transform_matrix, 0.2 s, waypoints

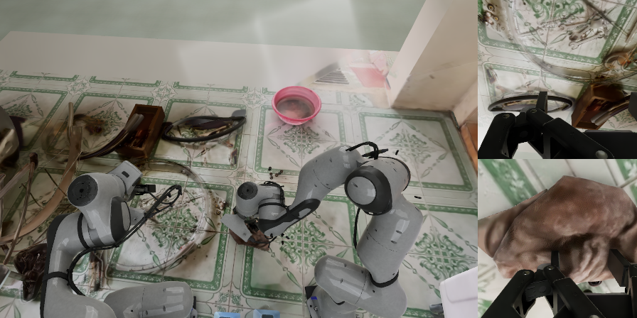R 331 -10 42, 3 1 -100, 70 71 3, 58. L 351 363 392, 47 -2 -88, 1 100 -1, 88. Camera -125 32 1241, 56 -2 -83, -8 -100 -2
right matrix: -0.714 0.700 0.031 0.331 0.700 0.714 0.007 -0.010 -0.017 0.027 -0.999 0.042; gripper: 0.058
left matrix: -0.885 0.008 0.466 0.351 0.000 1.000 -0.017 0.363 -0.466 -0.015 -0.885 0.392; gripper: 0.088

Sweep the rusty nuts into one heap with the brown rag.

right matrix: -0.751 0.660 -0.002 0.436 0.660 0.751 0.006 -0.092 0.005 0.003 -1.000 0.026
